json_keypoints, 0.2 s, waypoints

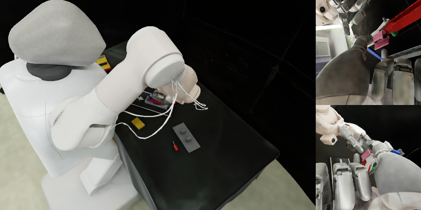R 365 -38 254, -28 96 -1, 6 3 100, 34, tips -47 -75 200, -44 -117 198, -22 -78 97, -3 -80 91, 16 -85 80. L 398 30 215, 58 -82 0, 82 58 -1, 39, tips -46 73 197, -45 121 197, -25 78 97, -3 80 93, 15 86 83. Camera -18 -594 950, 36 49 -79, 80 -61 -1
{"right": {"points": [398.4, -153.1, 255.4, 363.3, -38.7, 226.8, 366.8, -37.0, 281.0], "thumb": [-46.9, -75.3, 199.7], "index": [-43.7, -116.9, 198.5], "middle": [-21.8, -78.3, 97.3], "ring": [-2.6, -79.6, 90.7], "little": [15.7, -85.5, 80.2]}, "left": {"points": [328.6, 128.6, 214.8, 421.7, 47.4, 214.7, 373.5, 13.5, 215.2], "thumb": [-46.2, 73.4, 196.9], "index": [-44.5, 121.4, 197.4], "middle": [-24.6, 78.4, 97.5], "ring": [-2.9, 80.1, 93.4], "little": [15.0, 85.5, 82.9]}}

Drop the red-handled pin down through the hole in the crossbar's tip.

{"right": {"points": [396.5, -155.4, 255.9, 361.4, -40.9, 226.7, 364.9, -39.4, 283.0], "thumb": [-46.8, -75.4, 199.7], "index": [-43.6, -116.6, 198.4]}, "left": {"points": [326.8, 131.2, 214.5, 421.0, 50.7, 214.6, 370.6, 15.3, 215.1], "thumb": [-45.9, 74.0, 196.7], "index": [-44.3, 120.7, 197.2], "middle": [-24.7, 78.4, 97.4]}}
